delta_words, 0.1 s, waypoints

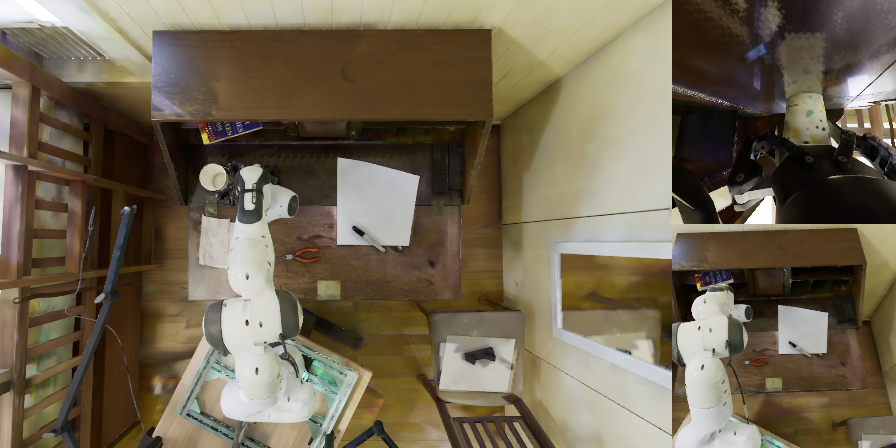R -406 1411 208, -81 50 32, -37 0 -93, 84. Camera 1458, 0 100 4, 100 0 0

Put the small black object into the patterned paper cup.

R right 43 up 11 near 18 cw 1 close 1
